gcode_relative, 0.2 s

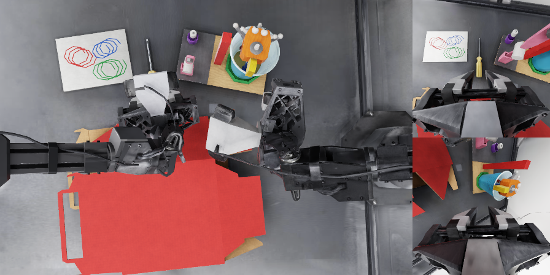R 102 -179 157, 54 -8 -84, 83 -8 55, 28. L 139 37 42, 61 10 -79, 16 -99 -1, 29. Camera 1 -9 867, 6 -7 -100, -2 -100 7

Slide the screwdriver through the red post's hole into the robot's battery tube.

T1 G91 G1 X-0.2 Y0.7 Z-0.1 A0.0 B0.0 C0.0 S29.1
T2 G91 G1 X1.6 Y0.3 Z-0.9 A0.0 B0.0 C0.0 S30.3
